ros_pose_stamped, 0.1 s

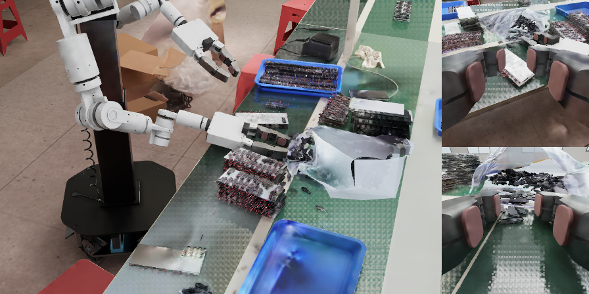R 646 -448 22, 93 -32 -20, -34 -94 -4, 71. L 492 -157 173, 58 -67 -46, -76 -64 -4, 47. Base. Camera 204 -2036 1131, 11 82 -56, 99 -13 0
right_pose: {position: {x: 0.6460, y: -0.4483, z: 0.0222}, orientation: {x: 0.760, y: -0.144, z: 0.627, w: 0.094}}
right_gripper: {position: 0.0707}
left_pose: {position: {x: 0.4916, y: -0.1570, z: 0.1725}, orientation: {x: 0.771, y: -0.369, z: 0.477, w: 0.205}}
left_gripper: {position: 0.0468}
base: {forward: 0.0000, left: 0.0000, turn_left: 0.000}

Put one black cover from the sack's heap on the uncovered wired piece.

right_pose: {position: {x: 0.6447, y: -0.4474, z: 0.0222}, orientation: {x: 0.760, y: -0.144, z: 0.627, w: 0.094}}
right_gripper: {position: 0.0727}
left_pose: {position: {x: 0.4917, y: -0.1570, z: 0.1725}, orientation: {x: 0.771, y: -0.369, z: 0.477, w: 0.205}}
left_gripper: {position: 0.0459}
